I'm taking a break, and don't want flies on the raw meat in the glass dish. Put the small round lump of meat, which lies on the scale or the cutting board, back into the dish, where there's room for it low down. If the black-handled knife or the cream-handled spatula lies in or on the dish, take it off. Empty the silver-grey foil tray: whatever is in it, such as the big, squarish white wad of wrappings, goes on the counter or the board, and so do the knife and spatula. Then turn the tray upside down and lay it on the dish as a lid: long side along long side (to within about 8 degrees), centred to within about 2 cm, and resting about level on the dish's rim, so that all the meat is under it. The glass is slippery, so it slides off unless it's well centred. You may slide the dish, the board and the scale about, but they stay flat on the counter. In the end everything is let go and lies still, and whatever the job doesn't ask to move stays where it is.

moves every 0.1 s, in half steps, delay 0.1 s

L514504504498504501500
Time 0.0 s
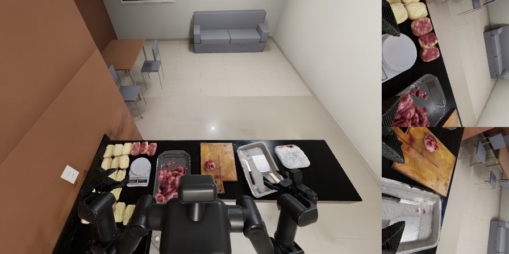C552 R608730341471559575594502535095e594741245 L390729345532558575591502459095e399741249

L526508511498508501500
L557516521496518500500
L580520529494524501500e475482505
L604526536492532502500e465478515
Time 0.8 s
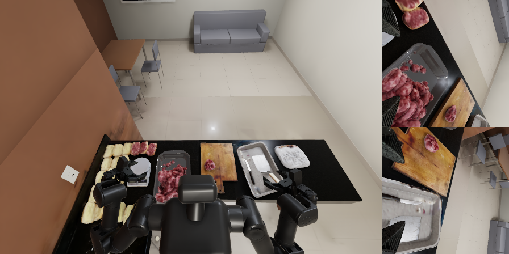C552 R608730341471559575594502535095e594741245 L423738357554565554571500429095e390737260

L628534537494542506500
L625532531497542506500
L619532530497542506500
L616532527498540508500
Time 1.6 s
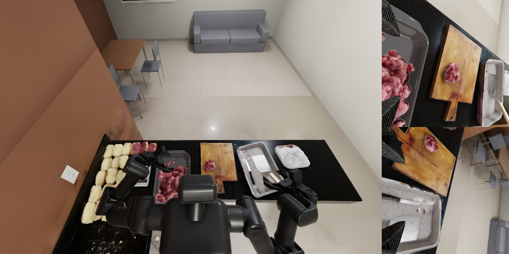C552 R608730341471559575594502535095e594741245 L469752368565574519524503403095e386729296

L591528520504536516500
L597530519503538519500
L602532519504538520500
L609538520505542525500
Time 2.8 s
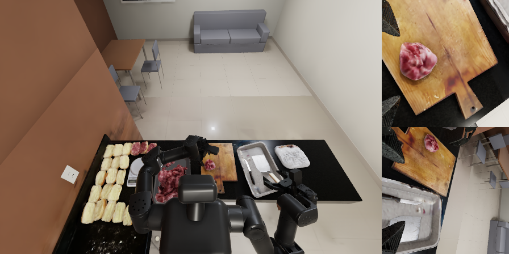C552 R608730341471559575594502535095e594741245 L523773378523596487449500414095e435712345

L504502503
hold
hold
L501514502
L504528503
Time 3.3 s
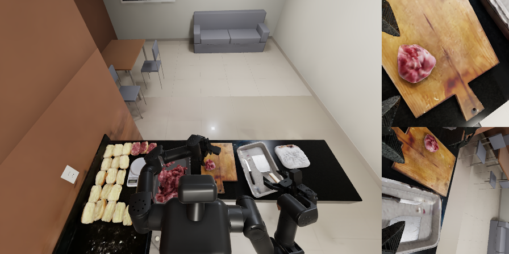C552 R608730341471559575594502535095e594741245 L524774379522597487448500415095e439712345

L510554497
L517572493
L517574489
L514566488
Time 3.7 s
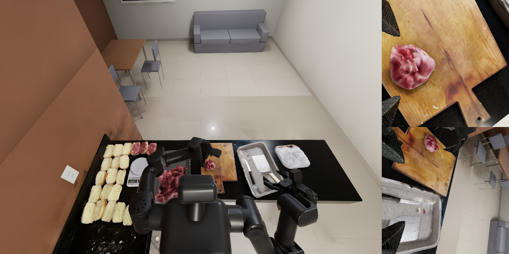C552 R608730341471559575594502535095e594741245 L527786379522597487448501415095e441716344

L509546491
L504530491
L503512496500498500460
L501504497500498500460
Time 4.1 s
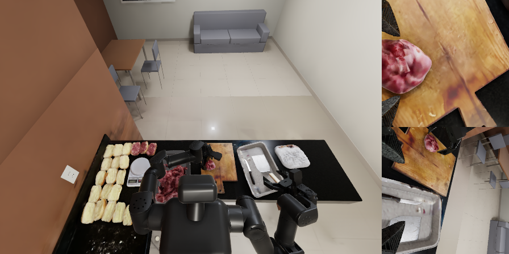C552 R608730341471559575594502535095e594741245 L528792377522597487449500414085e443719342

L502502499500500500460
L502502499499500498467
L502502499499500498472
L500502500500500500472
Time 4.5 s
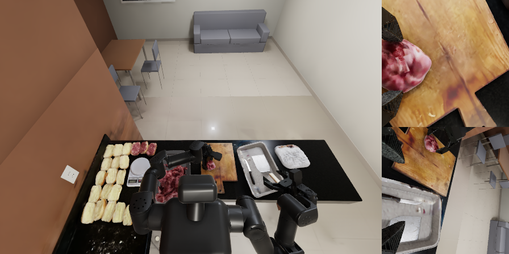C552 R608730341471559575594502535095e594741245 L528792377522597487449500414073e443719342

L500502500500500500472
hold
L496488500
L491476500
L469454506500502500490
L452438513500504500490
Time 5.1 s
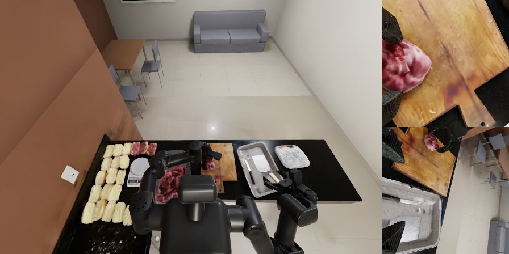C552 R608730341471559575594502535095e594741245 L524787377521597486447499415073e437717343

L422436520502506499490
L404442521502508499490
L382462526502508499490
L378474527502510499490
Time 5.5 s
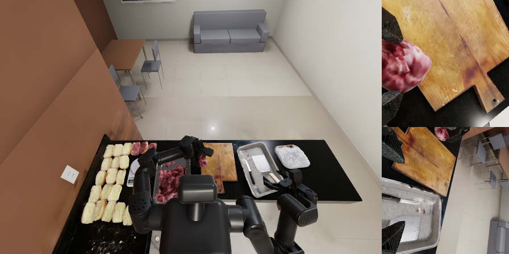C552 R608730341471559575594502535095e594741245 L504778381521597485442500419073e421712341

L370492526500508500490
L374502524500508500490
L381520520500508500490
L389532518500508500490
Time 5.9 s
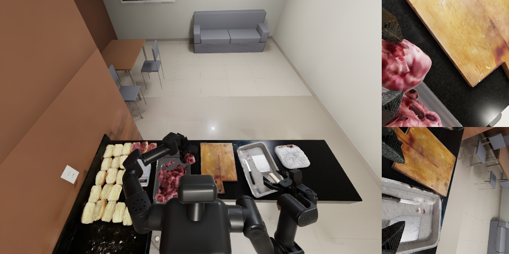C552 R608730341471559575594502535095e594741245 L480780385520597484436500423073e407710337

L415542515
L436548513498502501490
L463546504
L478540501
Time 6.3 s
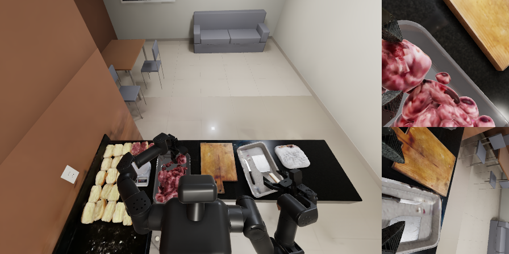C552 R608730341471559575594502535095e594741245 L469789387520597483435500424073e402711333

L490526499
L495516498
L500506500500502500514
L500502500500502500510
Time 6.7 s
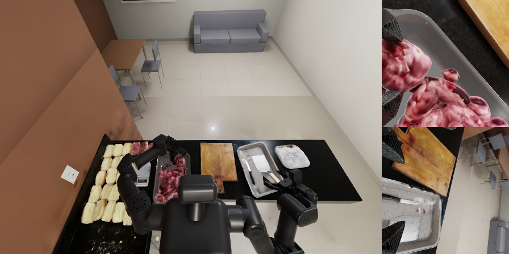C552 R608730341471559575594502535095e594741245 L468792387519597482434499425076e402712333

L501500502500500500509
L502498503
L500498504
L500498504
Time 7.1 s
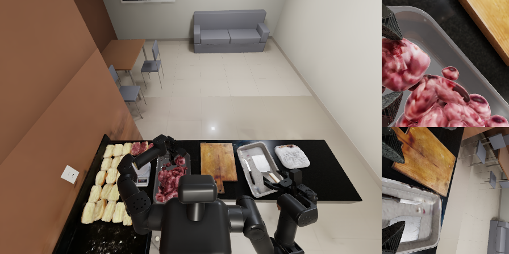C552 R608730341471559575594502535095e593741245 L468792387519596482434499425081e402712333

L500498504
L500498504
L500498504
L500498504
R498506497500494496500 L498482505
R494512494498490492500 L497468506
R490526487495480482500 L495432507
R488534482493468474500e499470445 L493408508
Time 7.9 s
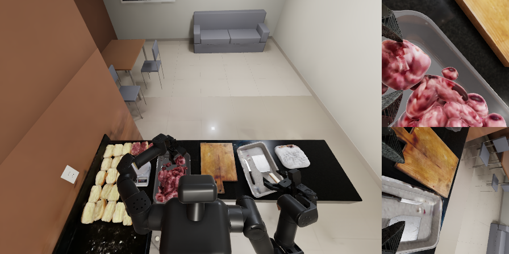C552 R607733340468563571588492546095e593739240 L467784387519596482434499425082e401709333

R484548475488458470460e505454431 L495394512
R490556465485456465460 L496396509
R487560464485452465460 L498422505
R486560467484448468463e527434451 L498444505
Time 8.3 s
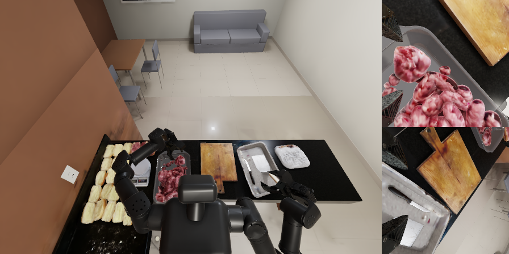C552 R604741335465575557568478570062e595732232 L467768388520596482434500425082e399705334

R488558470484446470480e545420461 L498474501
R491558466481446469490 L498488501
R492554473483444473500 L497496499e494480501
R493550479484442475500e560428510 Le492476502
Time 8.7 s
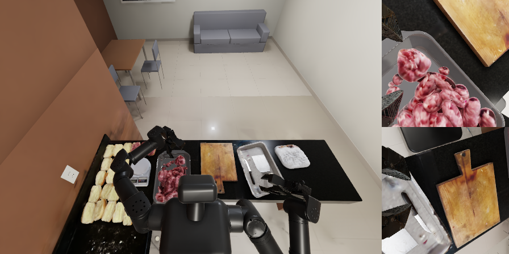C552 R602752330464587534529476592043e603719229 L467765388520596482434500425082e398702334

R497546486486442478500e570420523 L494496501
R498544485486440478500 L496498500
R502540495487438480500
R501536502490438483500e565438567
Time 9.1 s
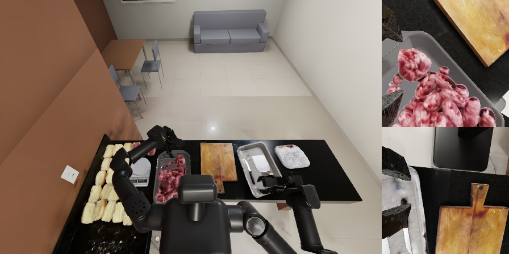C552 R601760328469594512484482597043e615708236 L466765389519597483434500425082e398700334

R502530512494438485500e561434576 Le497478502
R507530512491436484500 Le495476503
R509528525497436486500 L497498502
R509526534499436487500
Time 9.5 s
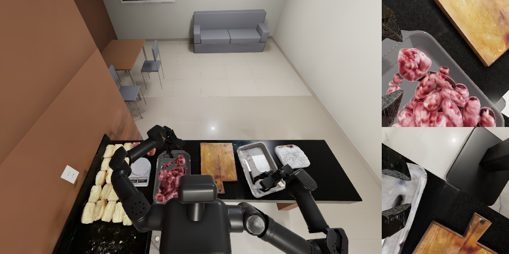C552 R602767331478597496437489576043e626696254 L466764389519597483434500425082e397698335

R512522542502436487500
R511520549505436488500
R512518555507438487500
R513518557507438487500
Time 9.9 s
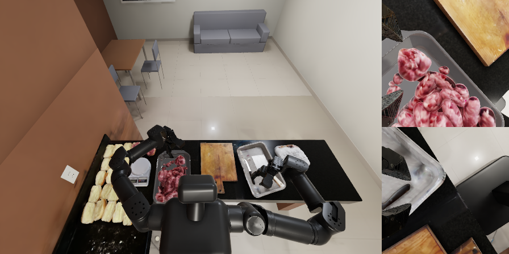C552 R604771341488599493409492540043e629687275 L466765388519597483434500425082e397697335

R513516561509440488500 Le497482502
R514514563511442487500 Le497482502
R510510556512450489500 L497500502
R506508547509458491500
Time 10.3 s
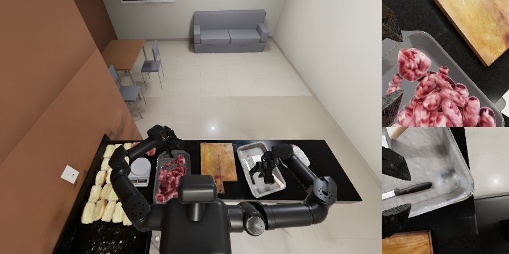C552 R607774353498600499400498502043e628679290 L466765388519597483434500425082e397695335

R503508530506472494500
R500504521504482495500
R499504507502492499500
hold
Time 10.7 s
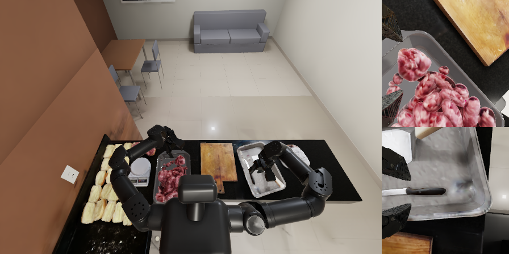C552 R607775357500600501400500491043e627677294 L466765388519597483434500425082e397695335

hold
hold
hold
R503506501499498503493
R503512501498498505493
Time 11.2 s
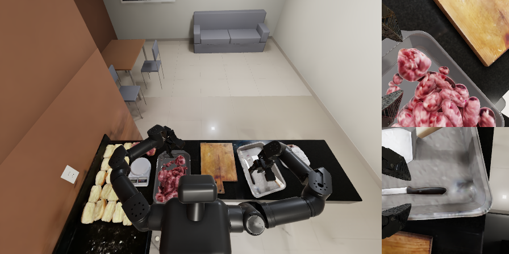C552 R607776357498600501400498491041e627678295 L467765388519597483434500425082e397695335

R507526501498500508494
R507536501498498513500
R506550499499498510500
R502560499499500507500
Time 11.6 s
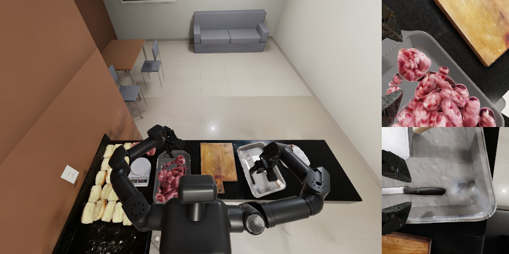C552 R608784358491600501401491489037e626679297 L467765388520597483434500425082e397695335

R496560493
R497558490
R496540493
R499526494
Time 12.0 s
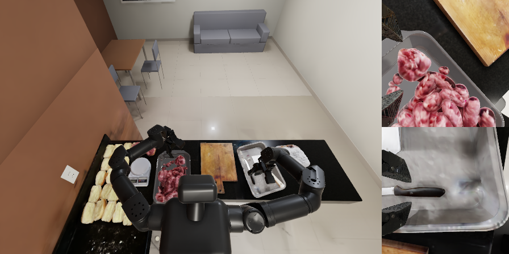C552 R607793357490599500401490490037e626680298 L467765388520597483434500425082e397695335

R499512498497500499463
R501504497497500499463
R496500497498500501471
R494500494499500503481
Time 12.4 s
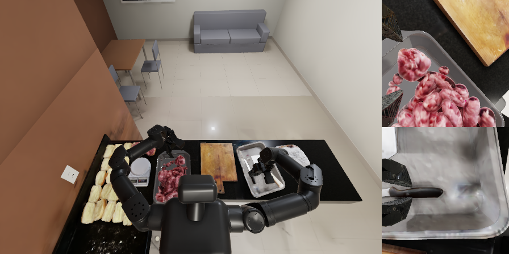C552 R608793357490600500401490490020e625681300 L467765388520597483434500425082e397695335

R497500495500500500481
R500500496500500500481
hold
hold
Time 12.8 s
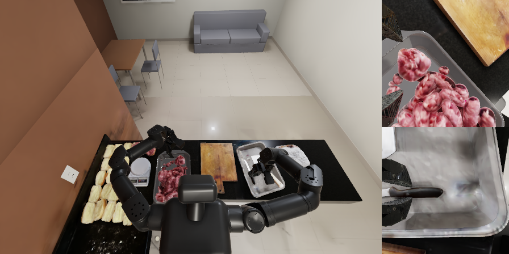C552 R607793357490600500401490490020e625681299 L467765388520597483434500425082e397695335

hold
R497488499
R494474501
R476450515500498500490
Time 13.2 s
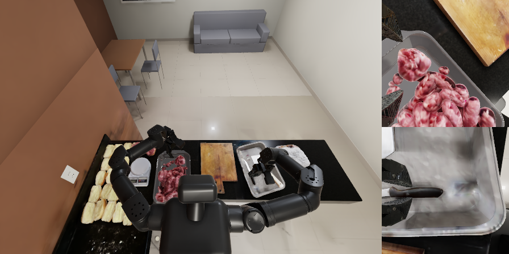C552 R606790356490600498401490490020e625679300 L467765388520597483434500425082e397695335

R459434525
R431430541504494500490
R413434546503492501490
R396454551503490501490
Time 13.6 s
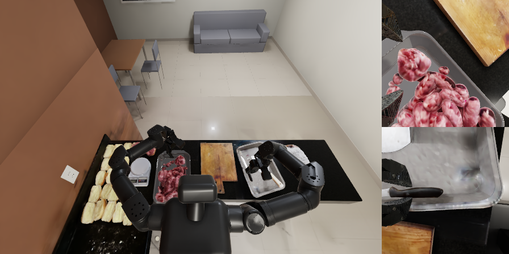C552 R592778362489599498401489487020e622676306 L467765388520597483434500425082e397695335

R391474556502490499490
R391500547499490498490
R398520543499490498490
R421538530499492498490
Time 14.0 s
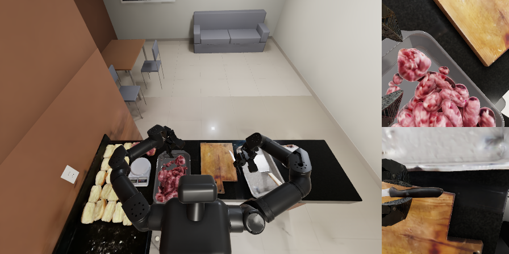C552 R572778372490599498402490482020e614673318 L467765388520597483434500425082e397695335

R441548521499494498490
R466548509
R481542503
R492530502
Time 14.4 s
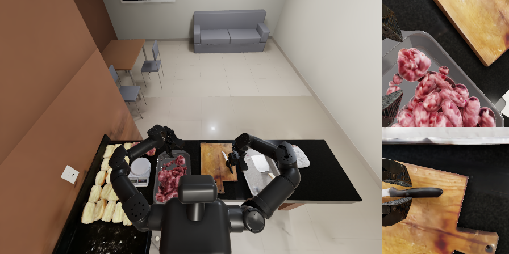C552 R566786374491600498402490480020e609675325 L467765388520597483434500425082e397695335

R494520501
R497508502501498502523
R498502501501498502523
R498498501500500500521
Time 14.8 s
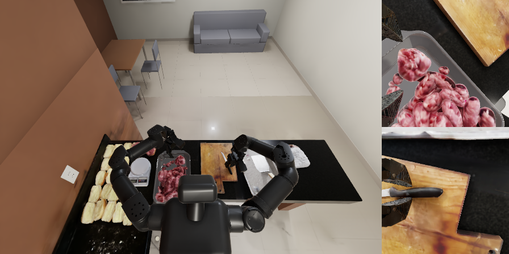C552 R565788374490599498403490479032e608677326 L467765388520597483434500425082e397695335

R498500501500500500510
hold
hold
hold
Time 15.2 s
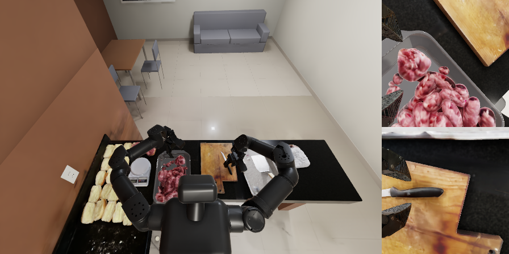C552 R565788374490599498403490479041e608676326 L467765388520597483434500425082e397695335

hold
R500484500
R500468500
R512446500505500502500
R524436498511498503500
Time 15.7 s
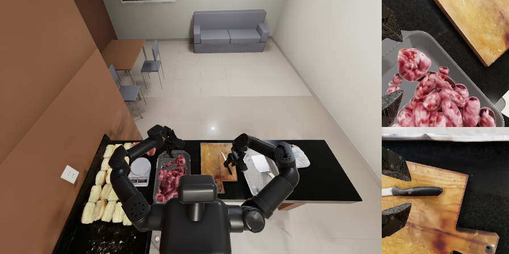C552 R566781373490599499403490478041e613675320 L467765388520597483434500425082e397695335

R551440488519498505519
R569448480526498506519
R592468463533500509515
R602482457535500510506
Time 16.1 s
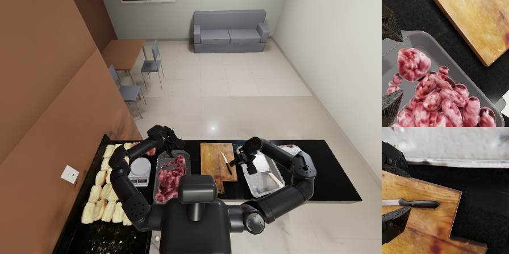C552 R582774368486598517404491473059e623678297 L467765388520597483434500425082e397695335

R612486447530504509500
R615478448527506508500
R621472449521508504500
R622468448514512501500
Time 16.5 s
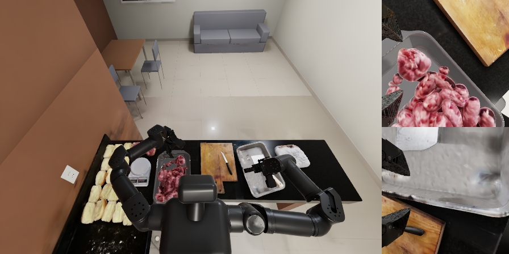C552 R603771358484594531404492473059e629687271 L467765388520597483434500425082e397695335

R624464452508514498500
R626464451503516494500
R613470456500514491500
R598476457498512492500
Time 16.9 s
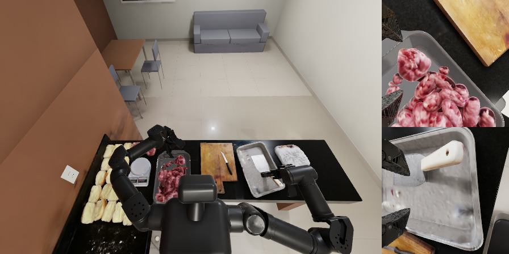C552 R628764349491593535402497481059e627692255 L467765388520597483434500425082e397695335

R568484469497508495500
R546492477498506497500e498472485
R521498488e501476493
R509504488
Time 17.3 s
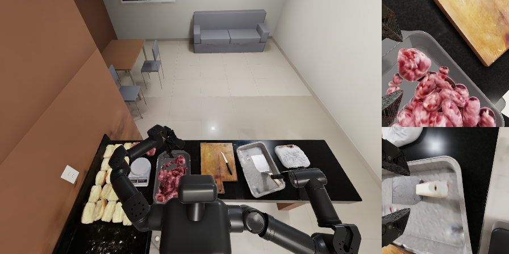C552 R638762345495594535401500485059e626689251 L467765388520597483434500425082e397695335

R500502496
hold
hold
R500514504
R500526509
